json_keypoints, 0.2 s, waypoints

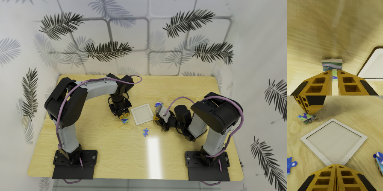R 206 -72 15, 37 80 -48, 91 -42 0, 0. L 211 95 27, -28 -13 -95, 44 -90 0, 7. Camera -123 -16 866, 48 1 -88, 1 -100 0
{"right": {"points": [162.2, -167.6, 72.5, 197.1, -67.4, 15.5, 215.3, -75.8, 15.5]}, "left": {"points": [244.6, 111.1, 140.8, 216.7, 83.0, 26.7, 205.0, 107.1, 26.8]}}

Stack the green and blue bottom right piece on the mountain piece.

{"right": {"points": [155.1, -172.2, 63.8, 186.7, -76.1, -1.5, 204.7, -84.6, -2.2]}, "left": {"points": [247.4, 112.7, 139.1, 219.8, 87.7, 24.5, 209.8, 108.0, 24.7]}}
